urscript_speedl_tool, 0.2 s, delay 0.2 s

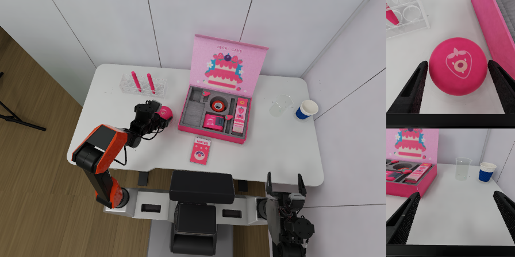R 355 758 126, 7 -4 100, 99 -8 -7, 100. L -128 847 423, 38 56 74, 89 -1 -46, 82. Camera 907, 2 92 39, 100 -2 0

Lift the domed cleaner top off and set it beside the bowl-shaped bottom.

speedl(in_tool([0.000, 0.000, 0.000, 0.00, 0.00, 0.00]), a=5) # right
rq_move(1) # right
speedl(in_tool([0.000, -0.056, -0.028, 0.09, 0.00, -0.05]), a=5) # left
rq_move(76) # left
